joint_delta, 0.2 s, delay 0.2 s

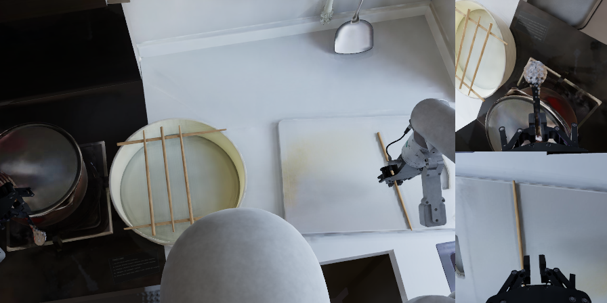R joints 99 76 -119 -100 -42 -60 44, 350 -382 73, 0 2 -100, -4 100 2, 12. L joints -131 84 134 -92 -17 -57 -72, 352 363 209, 8 -47 -88, -48 76 -45, 7. Camera -37 40 1196, 41 -6 -91, -15 -99 0

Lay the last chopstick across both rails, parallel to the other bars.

R495511501508469488479499 L500500500500500500500493
